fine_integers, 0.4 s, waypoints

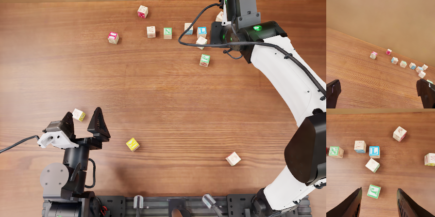R 495 -141 165, 61 6 -79, 2 -100 -6, 41. L 243 244 182, 100 -4 -8, -1 -93 38, 95. Camera 64 30 787, 30 1 -95, -1 -100 -1
49482,-14138,16545,-29106,63,-9949,4139,24323,24356,18241,20823,3641,19146,9460

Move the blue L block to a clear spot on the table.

57397,-11335,6013,-30470,241,-7881,4066,24323,24356,18245,20822,3640,19147,9460
